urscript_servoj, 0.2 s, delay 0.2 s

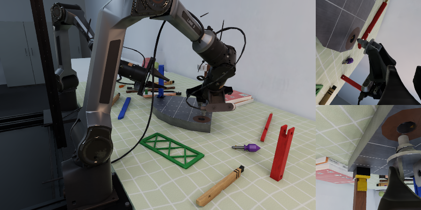R joints 3 107 -68 61 48 72, 406 -136 98, 29 64 -71, -92 39 -3, 28. L joints -55 95 -43 -34 -34 -92, 313 -23 149, 79 -53 -32, 46 16 87, 23. Camera -46 -676 337, 42 84 -34, 89 -45 0
servoj([0.0459, 1.8588, -1.1804, 1.0573, 0.8432, 1.2508]) # right
rq_move(183) # right
servoj([-0.9673, 1.6637, -0.7477, -0.5975, -0.6003, -1.6048]) # left
rq_move(197) # left

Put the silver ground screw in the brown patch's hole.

servoj([0.0402, 1.8608, -1.1740, 1.0598, 0.8561, 1.2553]) # right
rq_move(255) # right
servoj([-0.9613, 1.6794, -0.7602, -0.5886, -0.6007, -1.6131]) # left
